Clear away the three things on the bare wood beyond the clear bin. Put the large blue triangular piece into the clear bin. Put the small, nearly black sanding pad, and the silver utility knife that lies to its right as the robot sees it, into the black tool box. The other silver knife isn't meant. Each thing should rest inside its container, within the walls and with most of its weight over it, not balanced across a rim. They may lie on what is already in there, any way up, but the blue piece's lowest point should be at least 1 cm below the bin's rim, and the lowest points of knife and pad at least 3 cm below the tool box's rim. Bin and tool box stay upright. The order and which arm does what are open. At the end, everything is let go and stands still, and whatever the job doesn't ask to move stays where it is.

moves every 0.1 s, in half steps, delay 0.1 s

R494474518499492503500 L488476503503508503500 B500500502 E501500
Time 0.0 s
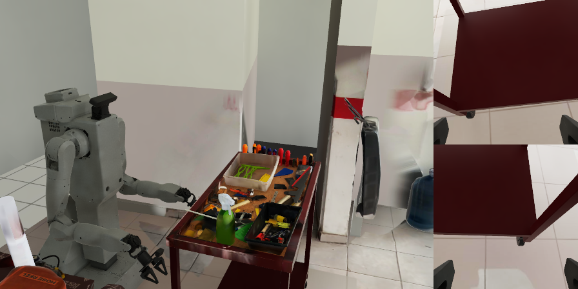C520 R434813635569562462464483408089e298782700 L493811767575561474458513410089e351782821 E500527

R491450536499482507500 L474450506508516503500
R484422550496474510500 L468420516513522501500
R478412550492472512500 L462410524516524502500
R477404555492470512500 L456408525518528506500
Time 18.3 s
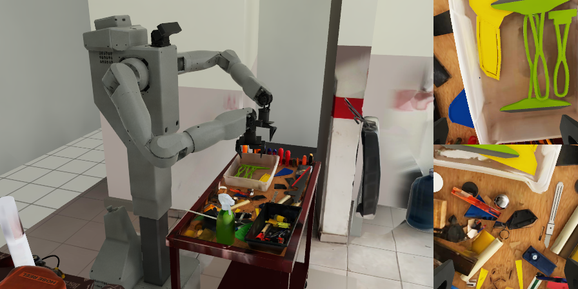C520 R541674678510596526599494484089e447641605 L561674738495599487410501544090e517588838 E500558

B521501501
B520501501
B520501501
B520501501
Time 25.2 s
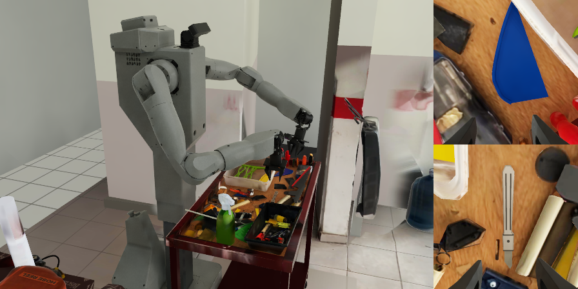C520 R570703674505599512594500467041e476661611 L607703755473594480444501583037e543611829 E500558

R497534503 L469540496501500502479
R491542512 L465546498
R498550511 L468550488500500500505
R500536513 L476538487
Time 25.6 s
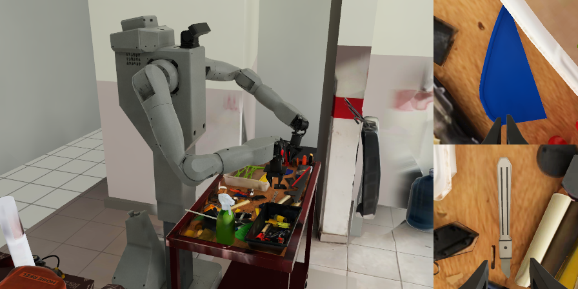C520 R570711673505599511594499467033e474664613 L601713755473594480442501582005e542614829 E500558

R494538513 L477536489e493526492
R499542509 L478546491e492530490
R500542513e485524541 L475548490
R498540513e484526544 L476544494
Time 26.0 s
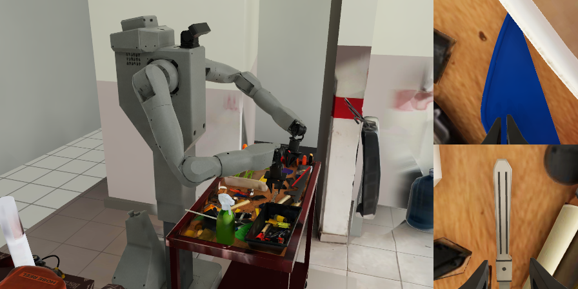C520 R571719673505599511594499467033e472667617 L598720752473594479443502582005e541618827 E500558

R492536518 L490528495
R493528517 L497520497
R500516511 L507512495
R499510509 L514508493
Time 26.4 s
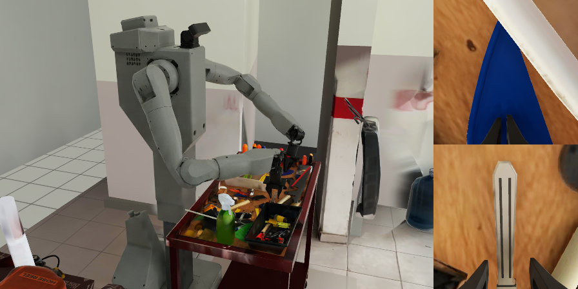C520 R570726674504599512594500467033e470670623 L596725751472594479443501582005e541621825 E500558

R501504508e492512526 L518508491
R498506507e491514529 L520506491
R492508513 L511508494
R492504513 L502508499
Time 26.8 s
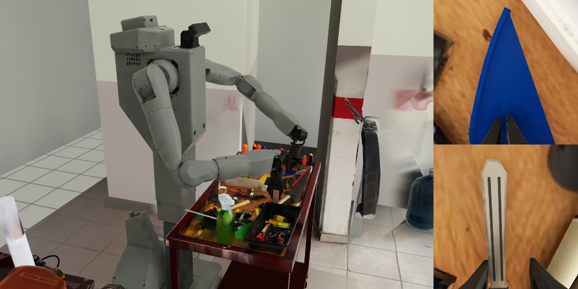C520 R572727674506599511594498466033e469672626 L600725750472594479443501582005e543621823 E500558

R491504512 L496484501
R491504512 L496462501
R493504511 L506448511498500505500
R493504509 L515448518495500508500
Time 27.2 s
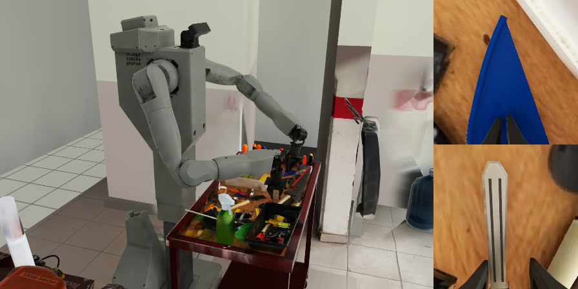C520 R572727674506599511594498466033e469672626 L598724749471594480444500583005e543621823 E500558

R492502507e492508520 L522460513493498505500
R494502506e491510522 L510472509491498510500
R493504509 L496476506487500517500
R495502504 L494492500493500511500
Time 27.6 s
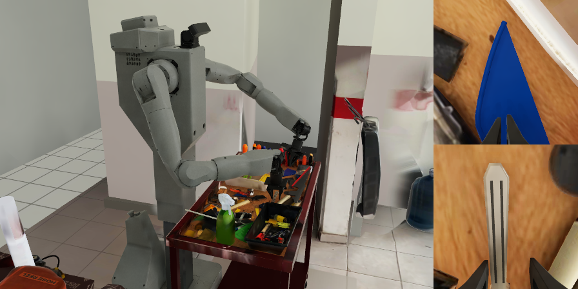C520 R572727674506599511594499466033e468673628 L601716751465590474443501582005e543618824 E500558

R494502502 L495508498
R495502504 L493514492
R495502504e494506519 L490516489
R496502501e493508522 L489514493
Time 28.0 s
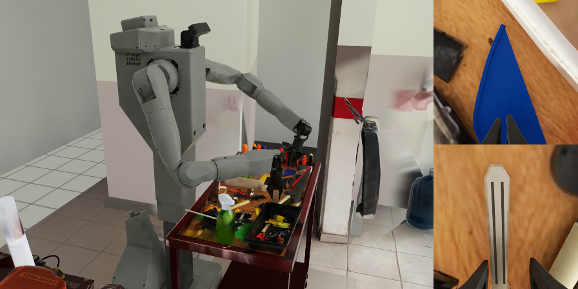C520 R572727674506599512594499466033e468673628 L600717751462588472443501582005e543619824 E500558

R495502504 L490512497
R495502504 L492512496
R496502501 L492512496
R496502501 L494506496
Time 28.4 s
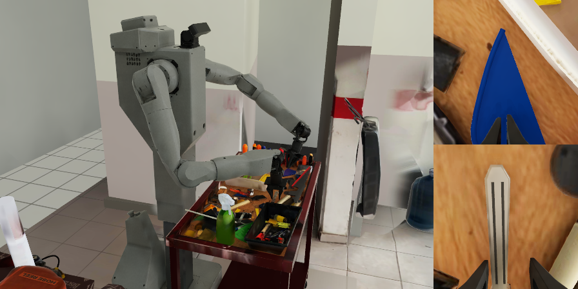C520 R572727675506599512594499466033e467674630 L599719750462588472443501582005e543620823 E500558

R496502501 L496502499
R496502501
R496502501
R496502501
R496500501
R496502501
R496502501
R496502501
R496502501
R496502501
R496502501
R496502501
R496502501499502503494 L500498500500500500540
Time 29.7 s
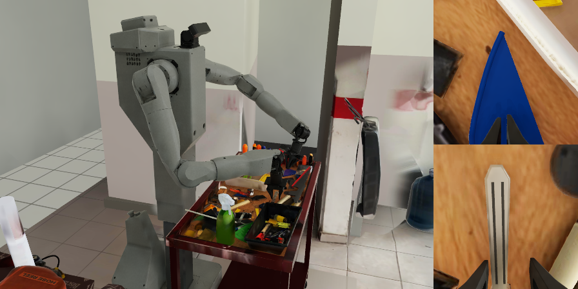C520 R572727675506599512594499466033e467674630 L598720750462588473443501582005e543621823 E500558

R496502501499502503494 L500498500500500500540
R498502501500500500488 L502498499500500500540
R500500500500500500488 L502498499500500500526
R499502498497500499488 L500498500500500500514
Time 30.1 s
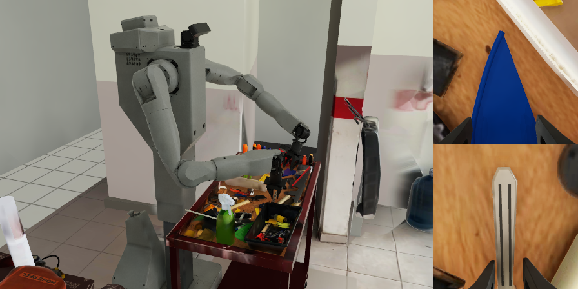C520 R571727675503599513594501466019e467674630 L598720750462588473443501582056e543621823 E500558

R504500492497500497491
R504500492497500497491
R504500492497500497495
R504500492497500497495
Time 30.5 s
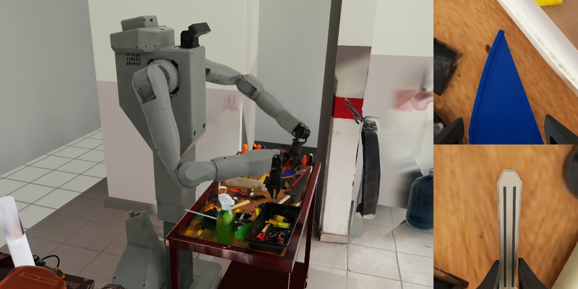C520 R570727676503599513594501467015e467674630 L598720750462588473443501582064e543621823 E500558

R504500492497502499495
R505500492497502499504
R505500492
R504500492
R504500492 L488510490
R504500492 L478522480
R504500492 L482526485
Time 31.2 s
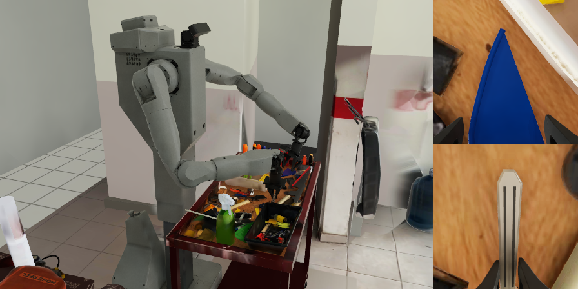C520 R570727676503599513594501466015e467674630 L598721749463589472443501582064e543621822 E500558

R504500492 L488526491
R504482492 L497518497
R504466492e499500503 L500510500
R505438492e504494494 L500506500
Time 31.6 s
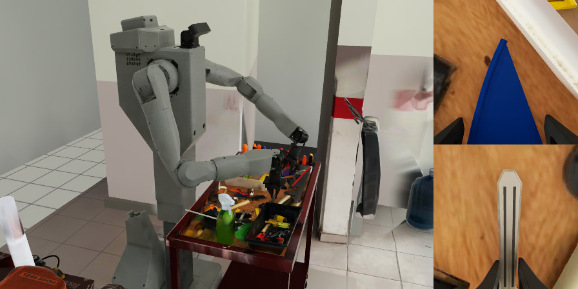C520 R569727676502599512594502466015e467674630 L596726747462588473443501582064e543623821 E500558

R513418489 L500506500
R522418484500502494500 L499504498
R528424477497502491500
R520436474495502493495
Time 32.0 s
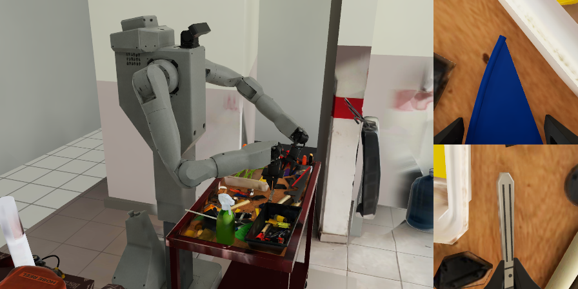C520 R568716680502599514595503468007e468673629 L596727747462588473443501582064e543624821 E500558

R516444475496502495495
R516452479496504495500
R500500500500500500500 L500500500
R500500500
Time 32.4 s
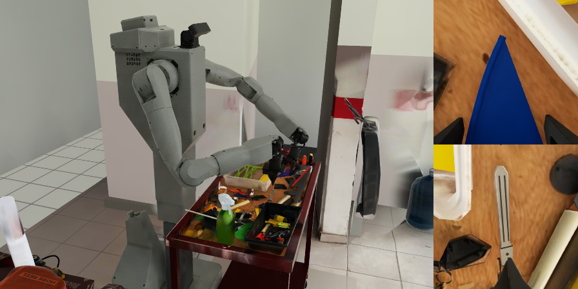C520 R568709678502599513594503467000e470671626 L596727747462588473443501582064e543624821 E500558

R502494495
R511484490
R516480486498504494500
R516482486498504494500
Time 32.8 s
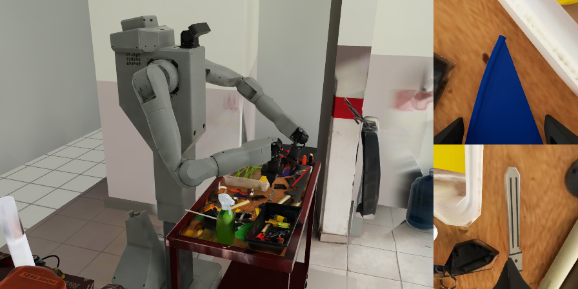C520 R566712679499599514595505468000e469672626 L596727747462588473443501582064e543624820 E500558

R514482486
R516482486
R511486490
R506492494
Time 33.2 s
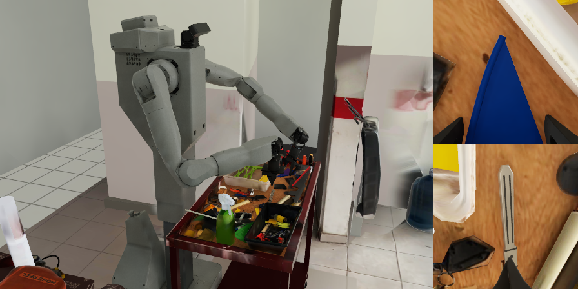C520 R567711678501599513594504467000e469672626 L596727747462588473443501582064e543624820 E500558

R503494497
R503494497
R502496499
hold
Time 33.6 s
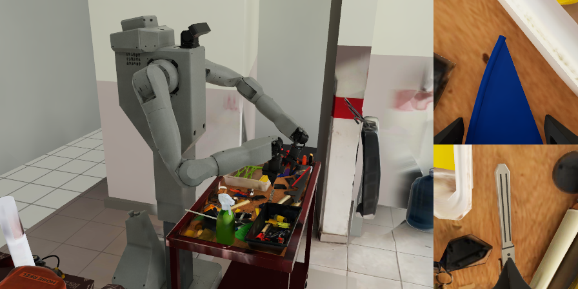C520 R568711678501599513594503467000e469672627 L596727747462588473443501582064e543624820 E500558

hold
R495518504497496499539 L500500500
R490540508497492499539 L498502501
R491552510499492498527
R483558512500494500507
R484540510
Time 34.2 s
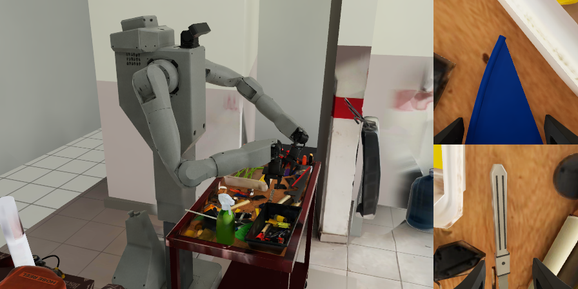C520 R568716678504599512596500470038e468673628 L596727747462588473443501582064e543624820 E500558

R490530508
R496528508
R498526507
R496516506
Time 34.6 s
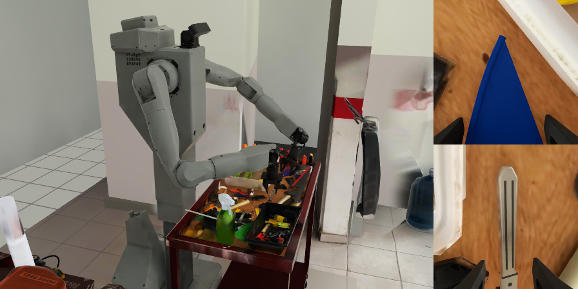C520 R567722679504599511596499471038e466675630 L596727747462588473443501582064e543624820 E500558

R495516504
R497516503
R498518505
R496516506
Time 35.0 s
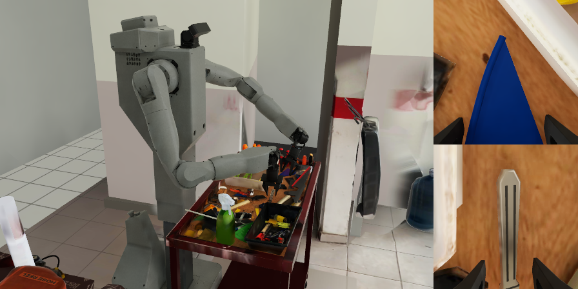C520 R567725680504599511596500472038e465675632 L596727747462588473443501582064e543624820 E500558

R495514504
R497512503
R497512503
R497508503
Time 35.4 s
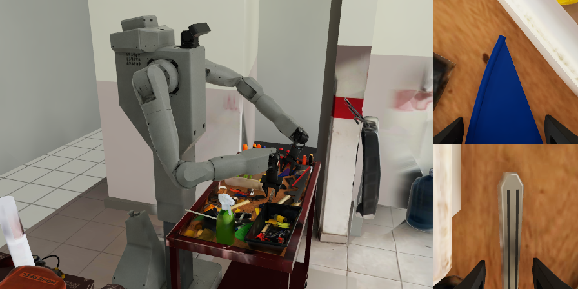C520 R567727680504599512596500472038e465676633 L596727747462588473443501582064e543624820 E500558

R496506501
R496506501
R496506501
R498506501
R497504499
R498504501
R498504501
R498504501
R498504501
R498504501
R498504501
R498504501
R498504501
R498502501498498501494 L498504501500498500494
R498502501498498501494 L497506499500498500494
R498502501500500500488 L496506501503500501488
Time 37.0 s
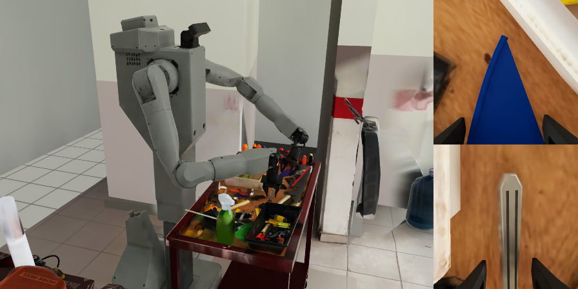C520 R567727680503599512596501472035e465676633 L596727747462588472443502582060e543624820 E500558

R500502500500500500488 L495504504503500501488
R499500498497500499488 L494504506503500501488
R497498499498500501488 L494504506503502501488
R497498499500498500489 L494504506503502501494
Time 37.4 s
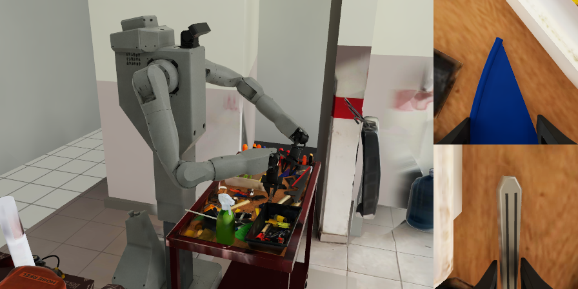C520 R567727681503599513596500472018e465676633 L597727746463588471443502582052e543624820 E500558

R497498499500500500491 L494504506503500501494
R497498499500500500491 L494504506503500501494
R497498499500500500494 L494504506503502501504
R499488498500500500504 L494492506503496501500
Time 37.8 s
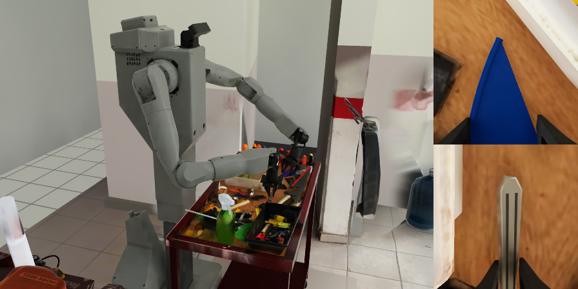C520 R567727681504599512596500472016e465676633 L597727746463588471443502582052e543624820 E500558

R502480499 L494480506503492501500
R509466497 L495468510503488501500
R518456491 L500456511501484502500
R529440485 L506442511498480501500
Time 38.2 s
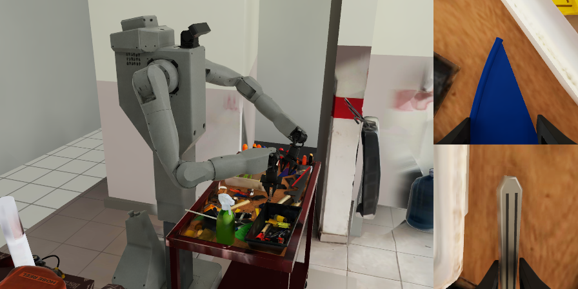C520 R566726681502599512596501473016e466675632 L595725747464589471438500578052e542623823 E500558

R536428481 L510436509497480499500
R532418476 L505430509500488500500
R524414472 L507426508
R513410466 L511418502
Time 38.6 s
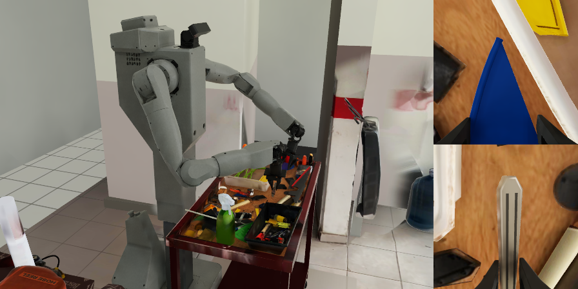C520 R571715679502599512596501473016e471672629 L593717748466588468430498571052e539618829 E500558

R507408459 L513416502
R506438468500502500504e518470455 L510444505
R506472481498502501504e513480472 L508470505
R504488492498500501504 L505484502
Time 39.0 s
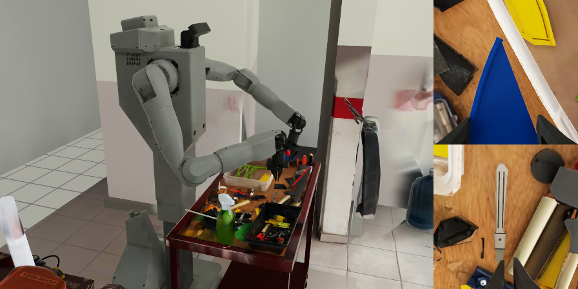C520 R572702673503599512596500472005e474668622 L595706747467589467430500571052e539614832 E500558

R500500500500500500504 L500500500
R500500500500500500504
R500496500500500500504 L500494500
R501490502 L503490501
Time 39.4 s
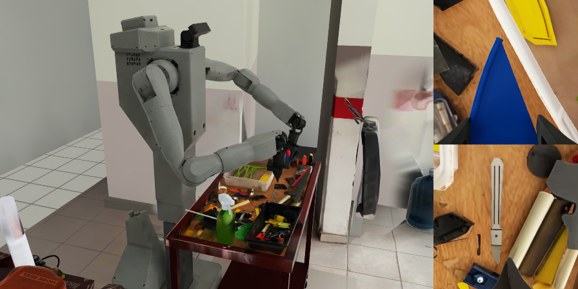C520 R573703672503599511596500472000e474667621 L594707747467589467430500571052e539614832 E500558

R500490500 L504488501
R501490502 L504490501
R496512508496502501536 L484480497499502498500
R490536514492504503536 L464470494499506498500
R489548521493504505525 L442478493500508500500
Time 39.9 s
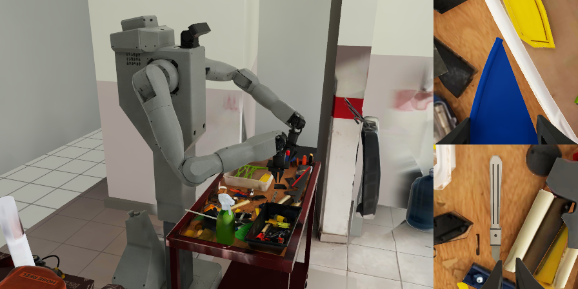C520 R573704672504600509596499471021e474668621 L592705747466588467430500572052e538614832 E500558

R487548522493502505505 L434492494500506500500
R491538516495502504500 L437498495500506500500
R494530513496502501500 L433500497500506500500
R497530510496502501500 L427502497502506499500
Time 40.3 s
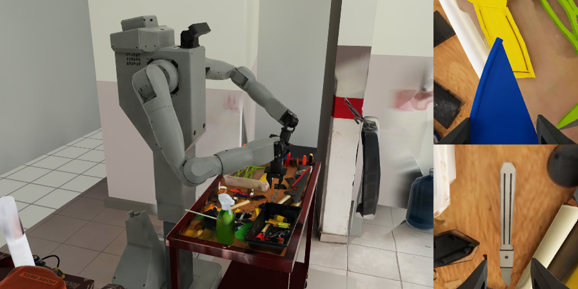C520 R570714675501600504595500470035e473670625 L581703744466588468434501575052e535611837 E500558

R496532508 L426500495500506500500
R496532508 L427504492501508502500
R496530506 L427506492501508502500
R498522505 L440506494
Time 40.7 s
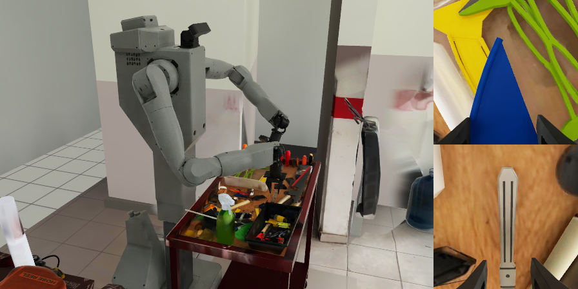C520 R570721676501600502595500469035e472671628 L567703742464588470438501578052e531611840 E500558

R498518505 L446524496500504500500
R499516504 L453538498502504499500
R499508503 L464532500
R499504503 L478532499
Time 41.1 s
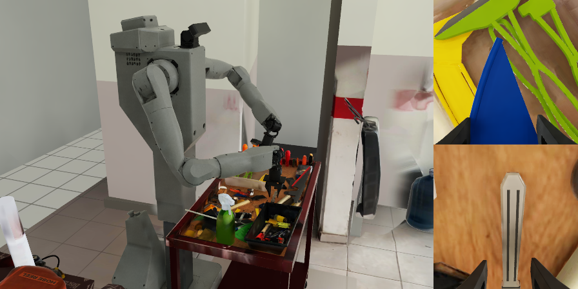C520 R569726677501600502595500469035e471672630 L556709741463588471440501580052e529612841 E500558

R501502502 L490534495
R503500501 L492534495500502500500
R501500502e494506519 L492530501
R501500502e494508519 L494526500
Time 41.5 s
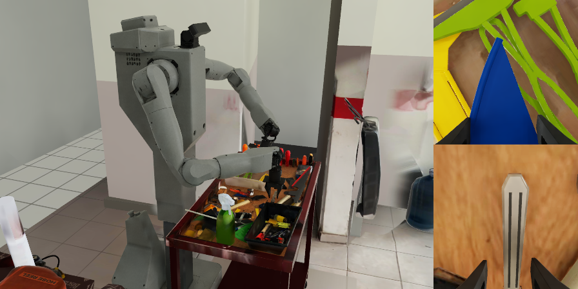C520 R570727677501600502595500469035e471673630 L554715740463589472440501580052e530614840 E500558

R498502505 L497520499
R496502506 L497516499e494516496
R498500505 L497510499e493514498
R497500503 L492514503
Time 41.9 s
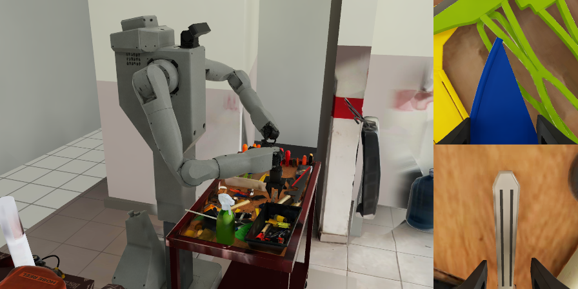C520 R570727676502600502595499468035e470674632 L555718740464589471440501580052e530617839 E500558

R497500503 L491518503
R497500503e495504515 L496516501
R497500503e493506517 L496510499
R495502508 L497504499
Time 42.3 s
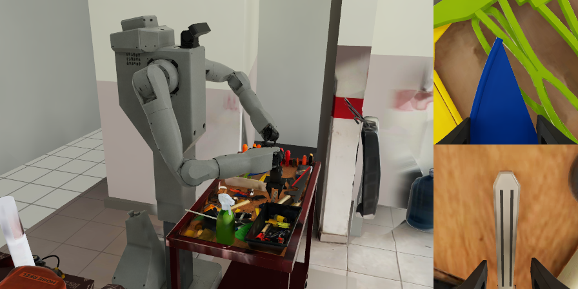C520 R570727676501600502595500468035e470674633 L554721740463589472440500580052e529618838 E500558

R497498503
hold
hold
hold
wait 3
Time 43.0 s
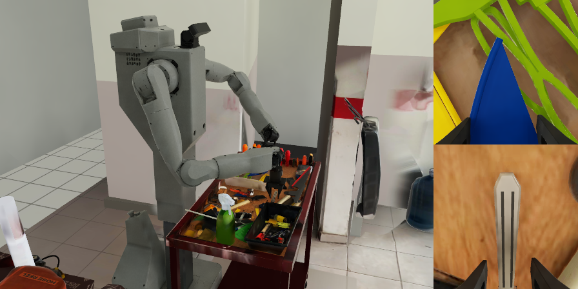C520 R570727676501600502595500468035e469675634 L554721740463589472441500580052e530619838 E500558

hold
R500496500498502501465 L498498501500500500524
R500494500498502501465 L500498500500500500524
R506494498499500496481 L500498500500500500515
R505494496499500498486
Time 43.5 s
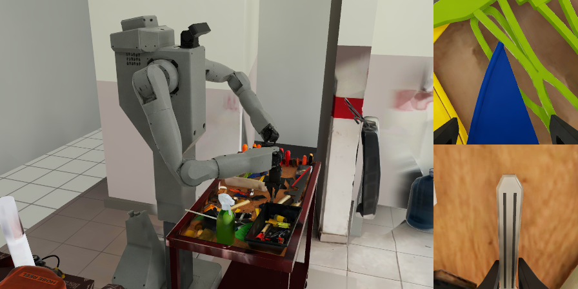C520 R569727677500600503595501468015e469675635 L554721740463589472441500580073e529618838 E500558

R504494494499502498486 L500468500499502498500
R506494494499502498486 L500438500499506498500
R506494494 L501450502
R504494494 L513444502500510494500
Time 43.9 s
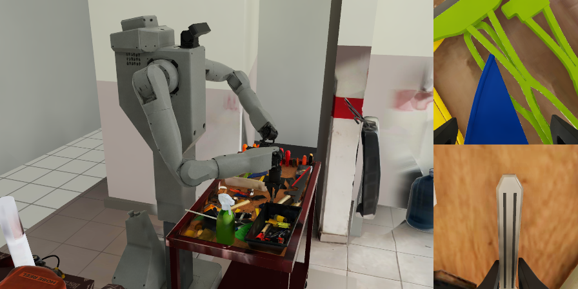C520 R569727678500600503595501468015e469675635 L551717740461588473443500582074e529617839 E500558

R504496494 L510434503500522489500
R503496497e496502512 L505436502501522491500
R504496499e497504514 L518440491500522489500
L521448486500526489500
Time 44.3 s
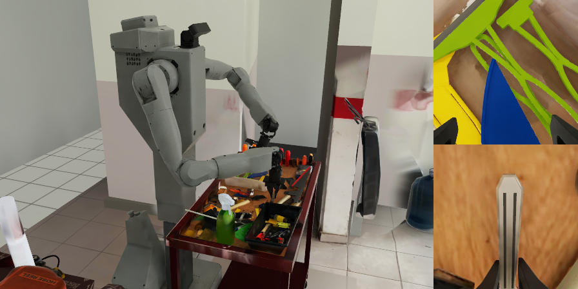C520 R570727677501600502595500468015e469675635 L552706740463590479455502589074e529613841 E500558

R499496503 L520454484498522490500
R499496503 L523468475499516492500
L519482476500514494500
L517488477499512496500
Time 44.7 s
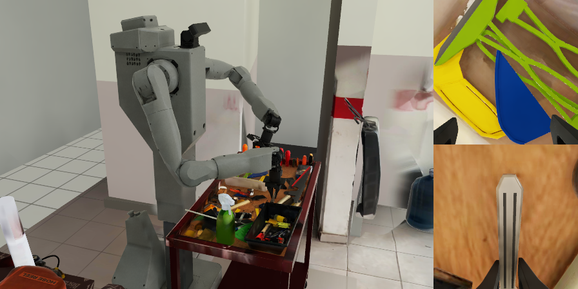C520 R570727677501600502595500468015e468675636 L556700738465592484468504595074e532612839 E500558

L517488483499510496500
L517490488501508496500
Re497504514 L514490486501506496500
Re495504515 L514490486501506497500
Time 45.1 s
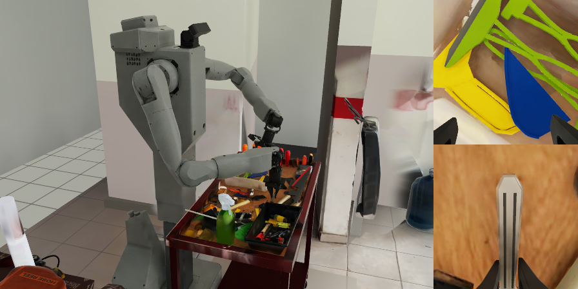C520 R570727677501600502595500468015e468675636 L558699734466593486475505597074e535613836 E500558

L515490488501508497500
L515490488499506496500
R501498497 L510492492
L506494498
